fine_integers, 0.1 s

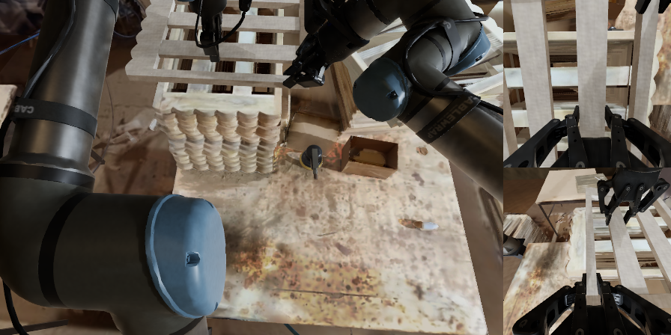R 630 154 335, 1 59 -81, 100 -1 0, 23. L 717 326 327, 0 0 -100, -100 1 0, 51. Camera 194 203 829, 40 4 -91, 5 -100 -2
63018,15382,33520,-18743,-18502,-6059,2263,71725,32644,32685,22135,-22283,-85,5062

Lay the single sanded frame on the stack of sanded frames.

63119,15384,33019,-18741,-18513,-6055,17,71846,32647,32285,22132,-22307,-46,1055
